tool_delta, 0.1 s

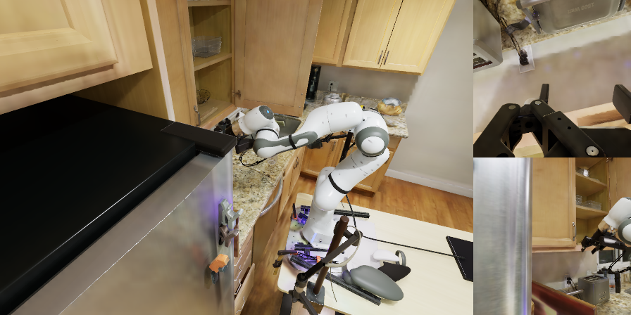R -100 609 998, -65 67 36, -63 -21 -75, 65. Camera 1083, 0 57 82, 100 0 0

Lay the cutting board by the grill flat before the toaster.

R494508499498501497499
